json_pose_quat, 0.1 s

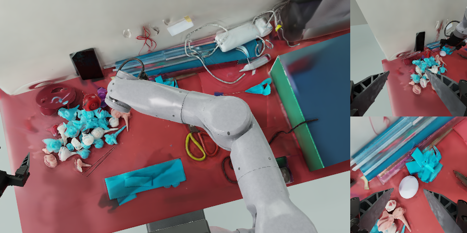R 490 21 45, 19 -15 -97, -65 -76 0, 66. L 359 397 203, 75 -31 -58, -40 -92 -2, 83. Camera 111 -6 1274, 23 -5 -97, -23 -97 0
{"right": {"position": [0.490, 0.021, 0.045], "rotation": [0.040, 0.931, -0.344, 0.115], "gripper": 0.066}, "left": {"position": [0.359, 0.397, 0.203], "rotation": [0.084, 0.870, -0.185, 0.449], "gripper": 0.083}}

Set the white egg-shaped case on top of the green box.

{"right": {"position": [0.494, 0.018, 0.021], "rotation": [0.043, 0.931, -0.342, 0.117]}}
